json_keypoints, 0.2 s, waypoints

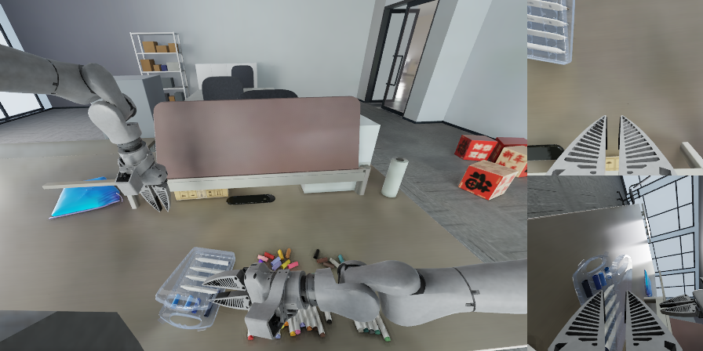R 72 162 63, 24 89 -39, 33 30 90, 35. L 324 374 124, 18 -3 -98, 0 100 -3, 20. Base. Camera -241 25 568, 87 2 -50, 1 -100 -1
{"right": {"points": [42.5, 55.2, 110.2, 62.7, 153.4, 38.6, 80.7, 170.2, 88.2]}, "left": {"points": [302.5, 378.0, 241.7, 323.6, 394.0, 122.9, 323.8, 354.0, 124.3]}, "base": [0.0, 0.0, 0.000]}

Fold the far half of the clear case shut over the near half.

{"right": {"points": [38.4, 56.5, 100.0, 60.4, 152.4, 25.8, 75.3, 171.6, 76.3]}, "left": {"points": [301.7, 378.6, 240.8, 322.5, 395.5, 122.0, 322.6, 354.0, 123.4]}, "base": [0.0, 0.1, 0.000]}
